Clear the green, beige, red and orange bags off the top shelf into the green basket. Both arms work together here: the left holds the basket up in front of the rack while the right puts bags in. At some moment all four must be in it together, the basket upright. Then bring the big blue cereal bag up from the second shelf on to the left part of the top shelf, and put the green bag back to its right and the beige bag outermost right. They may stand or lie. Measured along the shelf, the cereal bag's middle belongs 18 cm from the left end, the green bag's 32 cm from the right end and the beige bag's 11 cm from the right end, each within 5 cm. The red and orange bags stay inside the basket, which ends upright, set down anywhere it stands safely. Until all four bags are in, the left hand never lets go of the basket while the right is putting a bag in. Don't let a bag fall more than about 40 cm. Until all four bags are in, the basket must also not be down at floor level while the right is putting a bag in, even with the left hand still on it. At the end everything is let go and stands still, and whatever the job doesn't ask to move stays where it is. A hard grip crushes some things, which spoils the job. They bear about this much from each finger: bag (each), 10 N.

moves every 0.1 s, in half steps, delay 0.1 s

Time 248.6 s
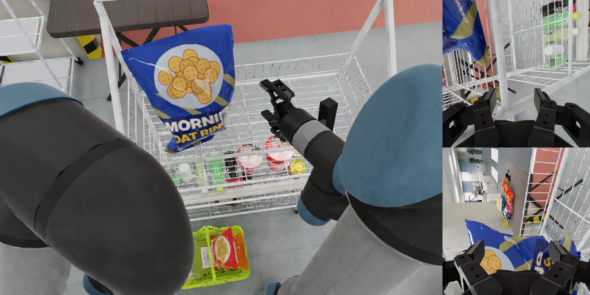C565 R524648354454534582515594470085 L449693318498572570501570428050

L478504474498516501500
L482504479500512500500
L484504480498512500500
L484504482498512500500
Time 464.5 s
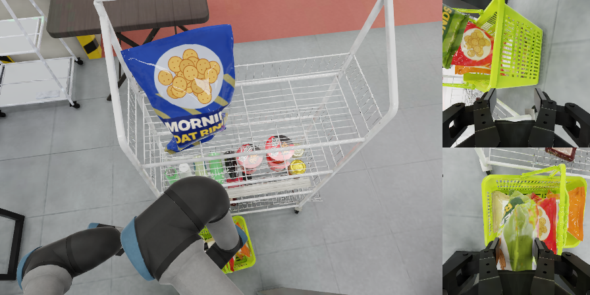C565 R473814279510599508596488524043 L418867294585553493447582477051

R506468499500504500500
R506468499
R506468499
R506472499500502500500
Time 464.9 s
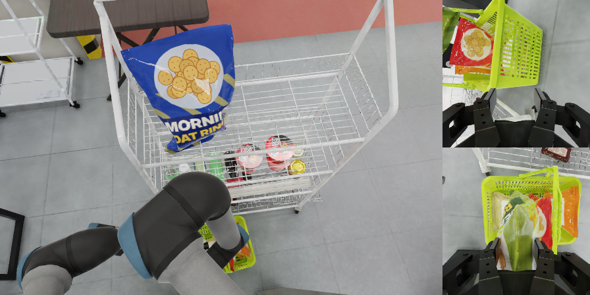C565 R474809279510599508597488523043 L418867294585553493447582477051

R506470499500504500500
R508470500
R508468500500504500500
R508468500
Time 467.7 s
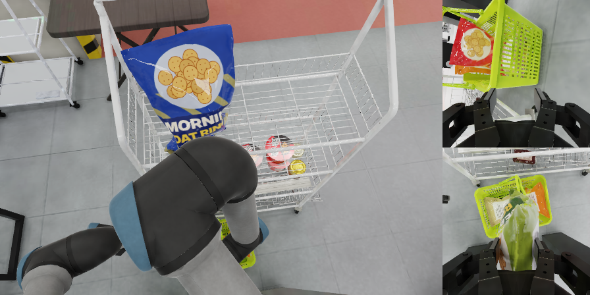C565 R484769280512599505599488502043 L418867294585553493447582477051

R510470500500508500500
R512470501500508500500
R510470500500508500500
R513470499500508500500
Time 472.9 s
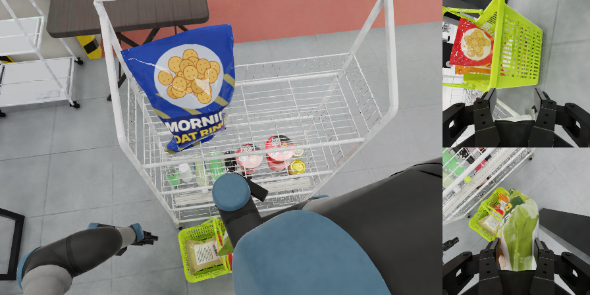C565 R513713289513599498582488444043 L418867294585553493447582477051

R517472506500510500500
R517472506500510500500
R517472506500510500500
R515472506500510500500
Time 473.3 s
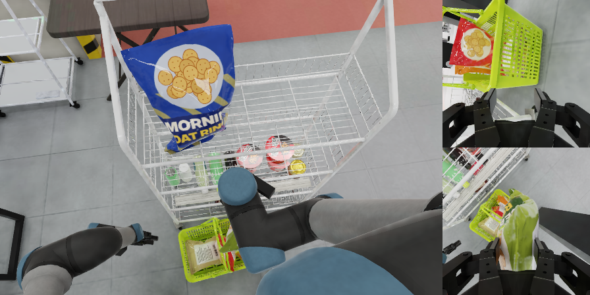C565 R516708290513599497579488439043 L418867294585553493447582477051

R513476505500508500500
R513476507500508500500
R515476508500508500500
R516472510500510500500
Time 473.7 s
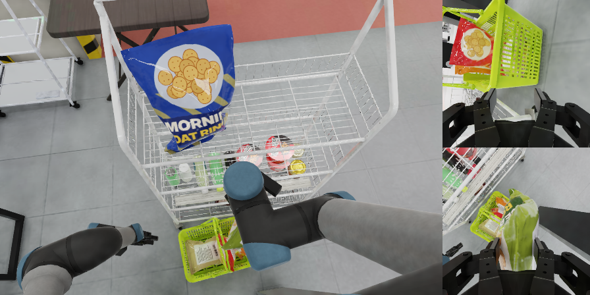C565 R519703291513599496575487435043 L418867294585553493447582477051

R514472510500510502500
R514470512500510502500
R514470512502510500500
R512474511502508500500
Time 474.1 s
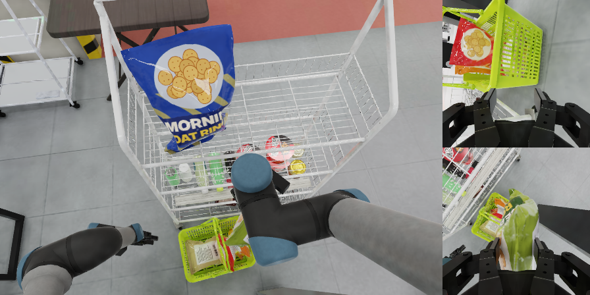C565 R522698292512599494571487431043 L418867294585553493447582477051

R512474511502508500500
R514472512500508500500
R513470514500510500500
R513470514500510500500
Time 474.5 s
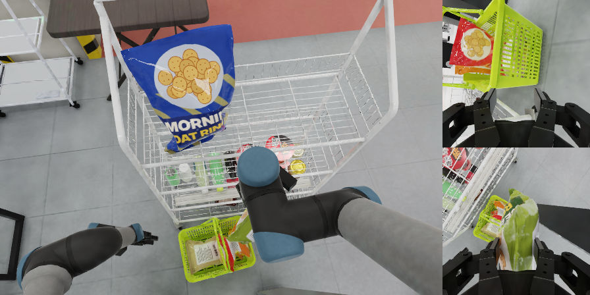C565 R524694293512599494567487427043 L418867294585553493447582477051

R513470514502510500500
R513468514502510500500
R511472513502508500500
R511472513500508500500
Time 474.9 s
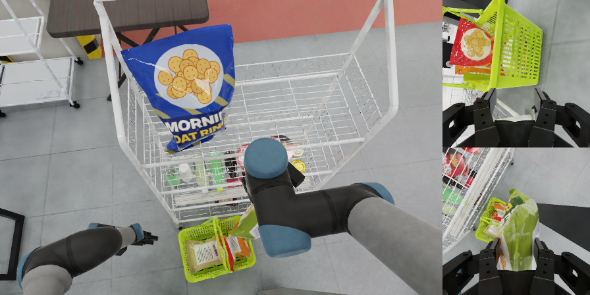C565 R527688294512599493563487423043 L418867294585553493447582477051

R511472513500508500500
R513468514500510500500
R513468514502510500500
R513468514502510500500
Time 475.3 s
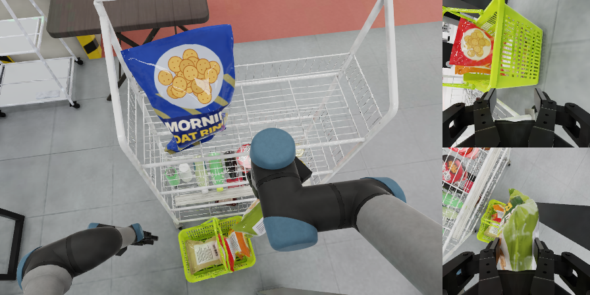C565 R529684296512599492558487420043 L418867294585553493447582477051

R513470515502510500500
R511474513500508500500
R511472513500508500500
R511470513502510500500
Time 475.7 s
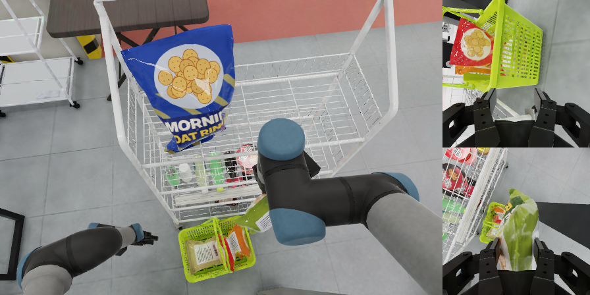C565 R531679297511599492554487417043 L418867294585553493447582477051

R513468515502510500500
R511470513502510500500
R511468513500510500500
R513468514502510500500
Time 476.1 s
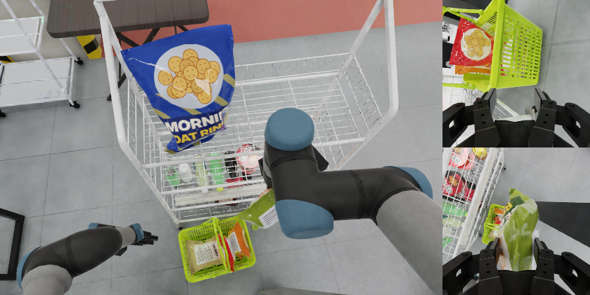C565 R534674299511599491549487414043 L418867294585553493447582477051

R511472513500508500500
R511472513502508500500
R511470513500510500500
R513468514502510500500
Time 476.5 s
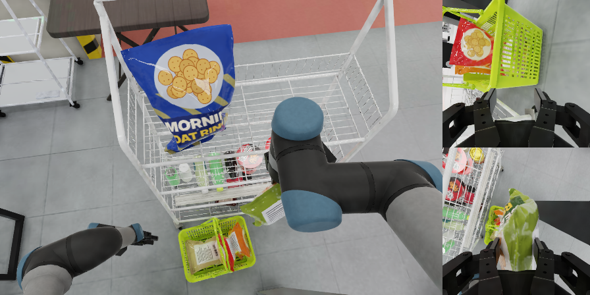C565 R536669300510599491544487411043 L418867294585553493447582477051

R513468514500510500500
R513468514502510500500
R513468514500510500500
R511472513502508500500
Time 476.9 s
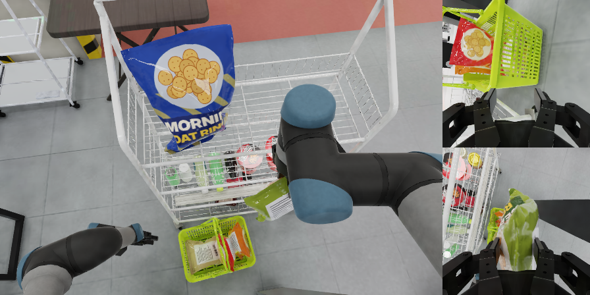C565 R538664302510599490538487408043 L418867294585553493447582477051

R511472513500508500500
R511470515502508500500
R512468517500510500500
R512468517502510500500
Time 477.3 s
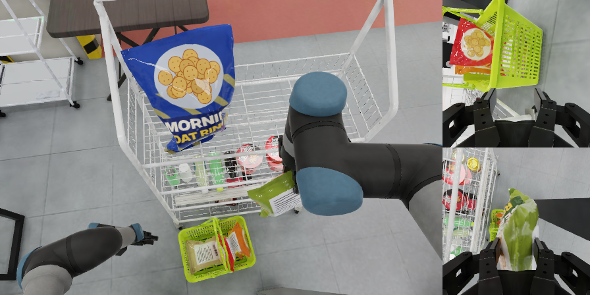C565 R540659303509599490533487407043 L418867294585553493447582477051

R512470517502510500500
R511470515502510500500
R509476515500506500500
R506476518500506500500
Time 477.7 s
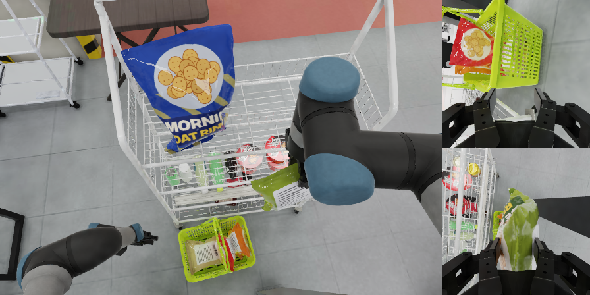C565 R542654305509599489528487405043 L418867294585553493447582477051

R507476522500506500500
R506474526502506500500
R506476526500506500500
R505476528500506500500
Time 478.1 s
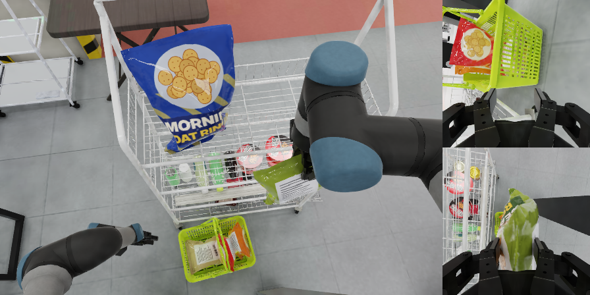C565 R543650309508599489524487404043 L418867294585553493447582477051

R506476526500508500500
R505478528
R503482532
R500484535500502502500
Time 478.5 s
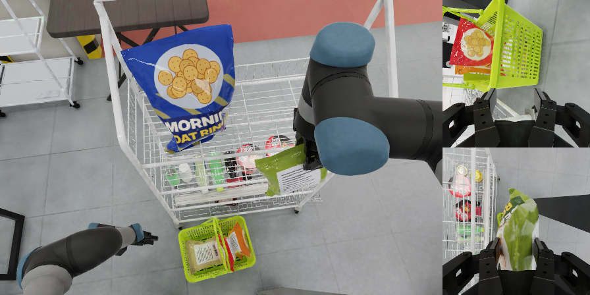C565 R544646313508599489521488403043 L418867294585553493447582477051

R500484533500504502500
R500484533
R500484533500504500500
R500490525
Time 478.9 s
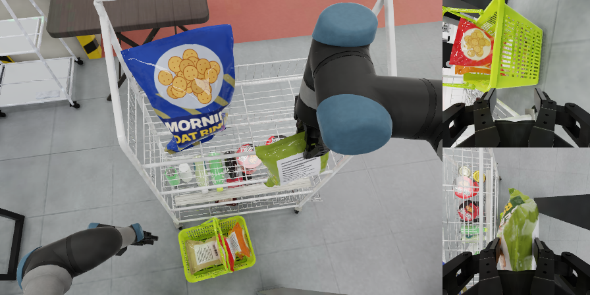C565 R544643318507599489519487403043 L418867294585553493447582477051

R498492524
R497496528
R495494536502502500500
R495494536
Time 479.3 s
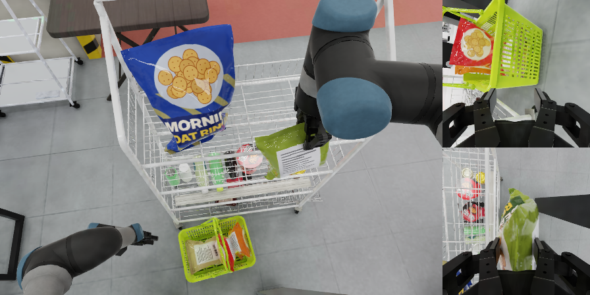C565 R544642323507599488518487402043 L418867294585553493447582477051

R495492536
R496494534
R494498533500500502500
R491500535
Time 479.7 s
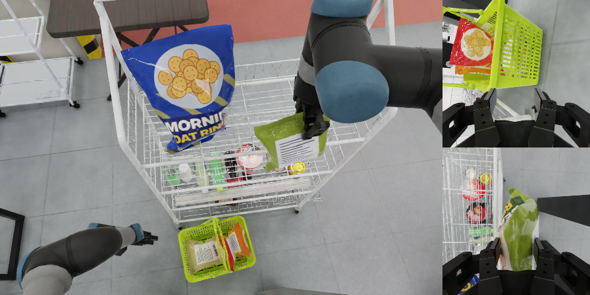C565 R544641328507599489517488402043 L418867294585553493447582477051

R491500537
R491500537
R491502537501500502500
R491502535
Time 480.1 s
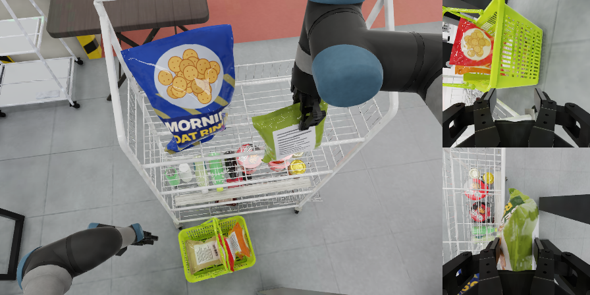C565 R543641334506599489517488402043 L418867294585553493447582477051

R491502535
R493502537
R493502537
R493502537500500502500
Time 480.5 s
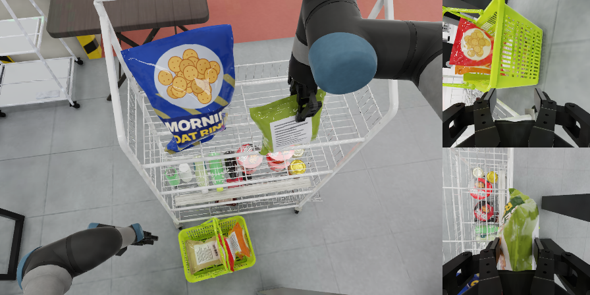C565 R542642340505599489517488402043 L418867294585553493447582477051

R491502537
R491502537
R491502535
R493502535501500502500
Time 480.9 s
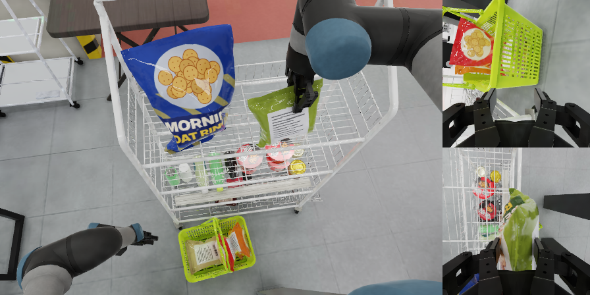C565 R541642346505599489516488402043 L418867294585553493447582477051

R491502535
R491502537
R493502537
R493504537
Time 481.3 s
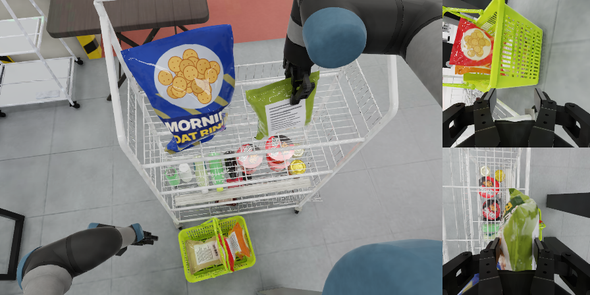C565 R540642352504599489516489402043 L418867294585553493447582477051

R491504535500500502500
R489506534
R489506534501500504500
R491508535
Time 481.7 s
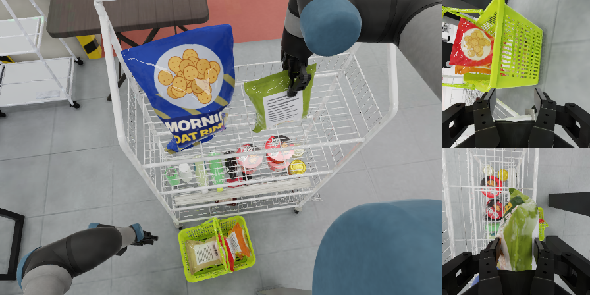C565 R539643358503599489516489402043 L418867294585553493447582477051

R491506535
R494504525
R494508525500498502500
R492512525
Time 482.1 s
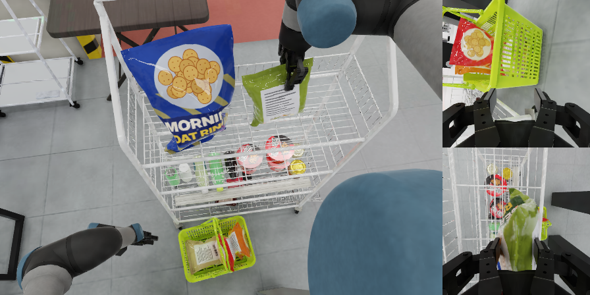C565 R539644363502599490516489402043 L418867294585553493447582477051

R490514531499500504500
R491512527
R493510521
R496510517500500502500
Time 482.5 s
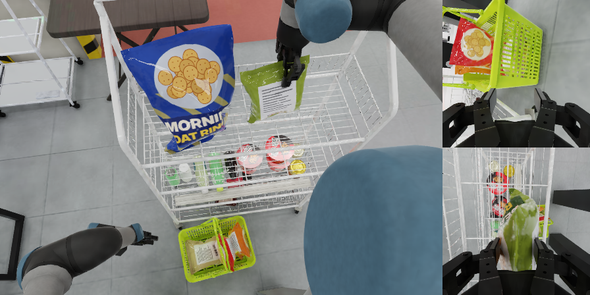C565 R538646367500599489516489402043 L418867294585553493447582477051

R494510517499500504500
R493512519
R495512519
R498510518501500502500
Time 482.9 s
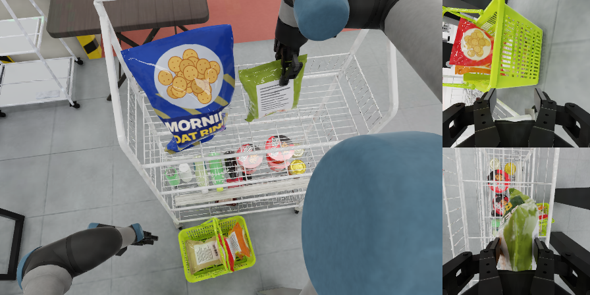C565 R537648369498599488516489402043 L418867294585553493447582477051

R496508516
R497508514
R497510514
R497508514500498502500
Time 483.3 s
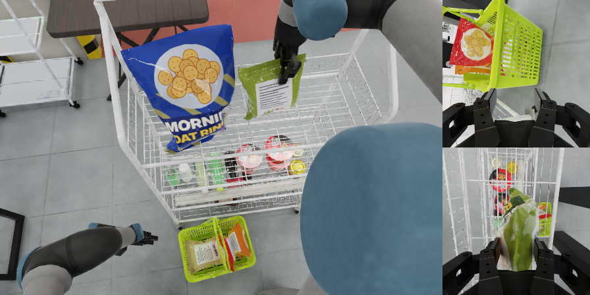C565 R536649371497599489516489402043 L418867294585553493447582477051

R495506511
R495506511
R498506510
R497506512
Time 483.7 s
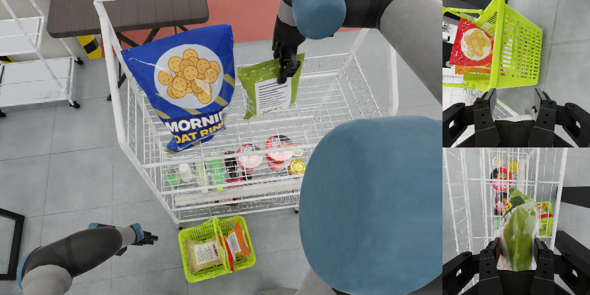C565 R536650373497599488517489402043 L418867294585553493447582477051

R496504509500500502500
R496504509
R496504509
R498506510
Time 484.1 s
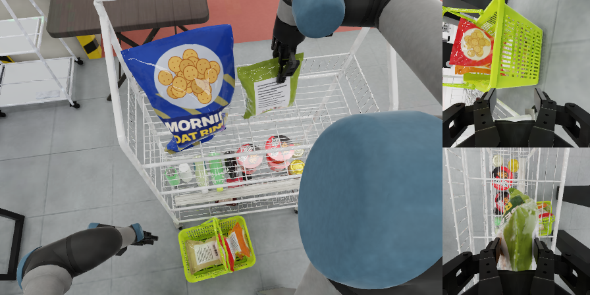C565 R536651373496599488517489402043 L418867294585553493447582477051

R498506510
R496504507
R496504507
R496504509501500502500
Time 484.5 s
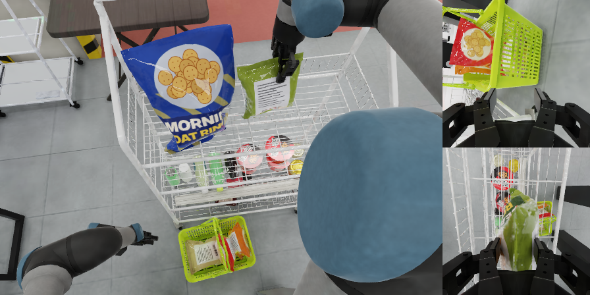C565 R536651374496599488517489402043 L418867294585553493447582477051

R496504509
R496504509
R498506508
R498504508
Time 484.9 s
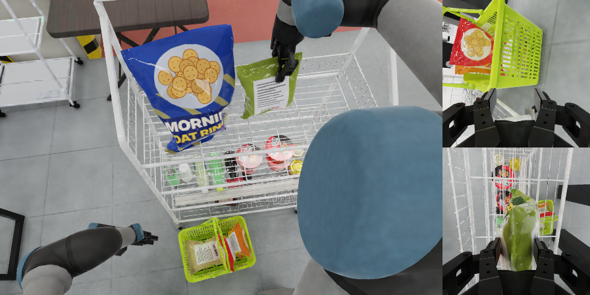C565 R535652375495599488517489402043 L418867294585553493447582477051

R499502506
R499502506
R499502506
R497502505
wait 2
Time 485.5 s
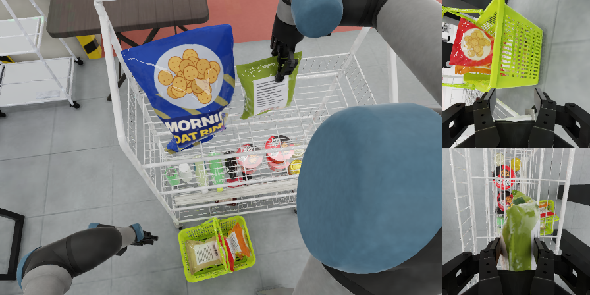C565 R535652376495599489517490402043 L418867294585553493447582477051

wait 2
R500504500
R500508500
R500510500
R500512498
R501512496
